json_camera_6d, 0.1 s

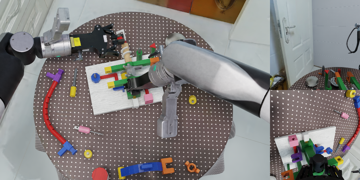R 1 -6 1002, -41 21 89, -90 6 -43, 24. L -42 -138 1026, 96 -13 24, 20 93 -31, 7. Camera 1075, 0 -32 -95
{"right": {"position": [0.001, -0.006, 1.002], "rotation": [0.149, 0.975, -0.167, -0.901, 0.064, -0.430], "gripper": 0.024}, "left": {"position": [-0.042, -0.138, 1.026], "rotation": [0.178, -0.349, -0.920, 0.204, 0.928, -0.313], "gripper": 0.007}}

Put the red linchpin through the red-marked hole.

{"right": {"position": [0.002, -0.006, 1.002], "rotation": [0.149, 0.975, -0.167, -0.901, 0.064, -0.430], "gripper": 0.000}, "left": {"position": [-0.041, -0.138, 1.029], "rotation": [0.176, -0.353, -0.919, 0.208, 0.926, -0.316], "gripper": 0.000}}
